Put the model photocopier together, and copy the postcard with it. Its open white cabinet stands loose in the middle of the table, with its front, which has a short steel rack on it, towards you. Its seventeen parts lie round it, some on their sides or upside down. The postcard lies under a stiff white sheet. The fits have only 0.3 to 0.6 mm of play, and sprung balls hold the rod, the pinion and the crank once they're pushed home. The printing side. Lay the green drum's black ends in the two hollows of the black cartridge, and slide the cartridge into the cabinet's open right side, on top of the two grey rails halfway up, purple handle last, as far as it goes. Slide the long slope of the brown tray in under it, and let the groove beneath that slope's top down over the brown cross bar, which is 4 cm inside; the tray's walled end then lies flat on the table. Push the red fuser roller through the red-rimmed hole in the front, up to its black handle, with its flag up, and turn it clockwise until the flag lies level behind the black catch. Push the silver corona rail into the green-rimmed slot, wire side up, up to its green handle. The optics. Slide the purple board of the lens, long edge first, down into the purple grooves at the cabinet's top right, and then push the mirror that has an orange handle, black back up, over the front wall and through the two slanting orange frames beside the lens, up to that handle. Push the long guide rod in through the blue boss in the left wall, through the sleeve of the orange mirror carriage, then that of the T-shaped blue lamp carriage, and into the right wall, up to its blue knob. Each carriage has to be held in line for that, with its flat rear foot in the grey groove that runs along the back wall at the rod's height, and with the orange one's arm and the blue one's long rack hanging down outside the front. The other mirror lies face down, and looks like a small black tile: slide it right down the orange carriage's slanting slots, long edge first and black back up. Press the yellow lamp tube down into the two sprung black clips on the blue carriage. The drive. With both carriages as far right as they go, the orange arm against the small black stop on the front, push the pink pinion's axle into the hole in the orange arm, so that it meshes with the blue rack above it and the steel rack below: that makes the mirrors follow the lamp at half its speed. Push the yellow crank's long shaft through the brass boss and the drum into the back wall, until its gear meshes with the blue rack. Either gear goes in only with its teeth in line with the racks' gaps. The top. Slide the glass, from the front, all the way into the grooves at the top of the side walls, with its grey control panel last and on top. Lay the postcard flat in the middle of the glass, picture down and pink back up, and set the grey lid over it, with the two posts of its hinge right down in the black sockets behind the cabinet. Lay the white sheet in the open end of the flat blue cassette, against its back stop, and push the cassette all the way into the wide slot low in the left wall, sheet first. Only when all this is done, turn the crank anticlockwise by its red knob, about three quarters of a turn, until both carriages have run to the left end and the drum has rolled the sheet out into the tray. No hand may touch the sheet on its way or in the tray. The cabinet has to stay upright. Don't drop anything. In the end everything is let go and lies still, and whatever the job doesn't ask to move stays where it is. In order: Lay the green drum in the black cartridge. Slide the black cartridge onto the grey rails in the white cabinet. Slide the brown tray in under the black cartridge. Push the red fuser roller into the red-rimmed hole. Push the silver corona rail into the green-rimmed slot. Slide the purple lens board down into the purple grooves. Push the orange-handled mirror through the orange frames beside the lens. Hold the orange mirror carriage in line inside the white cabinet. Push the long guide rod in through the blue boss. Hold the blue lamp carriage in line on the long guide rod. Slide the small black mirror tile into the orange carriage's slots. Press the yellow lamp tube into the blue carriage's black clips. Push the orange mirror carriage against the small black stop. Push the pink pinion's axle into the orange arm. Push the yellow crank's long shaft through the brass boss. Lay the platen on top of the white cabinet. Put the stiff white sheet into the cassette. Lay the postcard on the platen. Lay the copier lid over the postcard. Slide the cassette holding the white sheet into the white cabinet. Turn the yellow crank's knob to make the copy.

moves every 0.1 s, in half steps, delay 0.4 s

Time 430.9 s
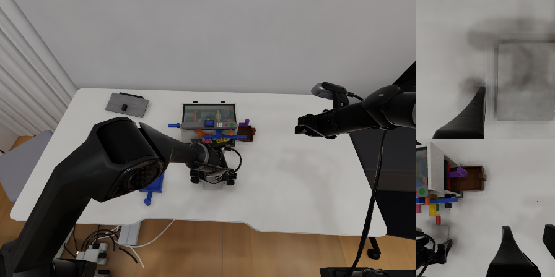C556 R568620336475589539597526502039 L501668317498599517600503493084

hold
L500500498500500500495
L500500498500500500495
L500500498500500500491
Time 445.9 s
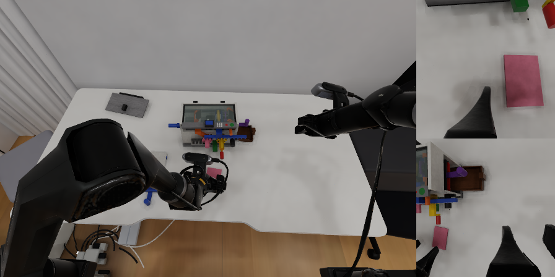C556 R568620336475589539597526502039 L498660316518582555598490483074

L508492506515498511500
L502492508512498507500
L498492510510498504500
L497492512508498502500
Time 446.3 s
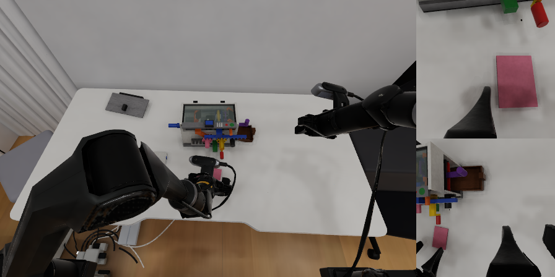C556 R568620336475589539597526502039 L501660315513580559599497483074

L497492512506498502500
L496492510506498500500
L496492510
L496492508
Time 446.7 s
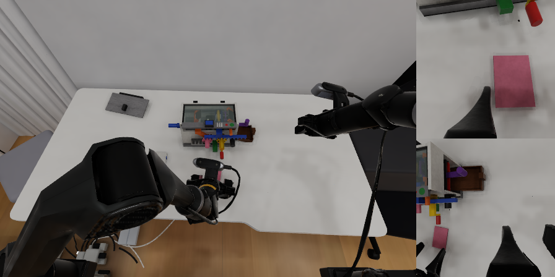C556 R568620336475589539597526502039 L502660315510578561599500483074

L496496504
L498498502
hold
hold
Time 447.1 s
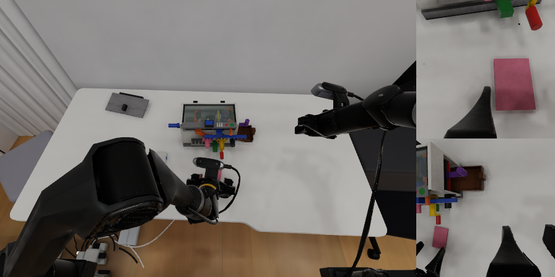C556 R568620336475589539597526502039 L502660316510577563599501484074

hold
L500514508500500500495
L501526514500502500495
L501532518500500500495
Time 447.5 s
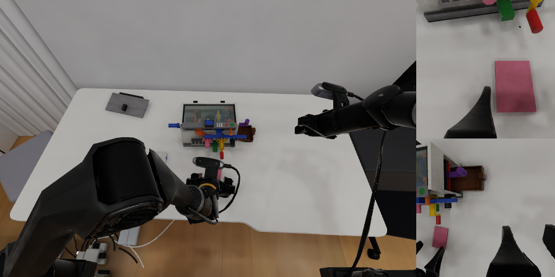C556 R568620336475589539597526502039 L501659316510577563599501484074

L503524516
L505518516
L505516514
L505514514
L505514514
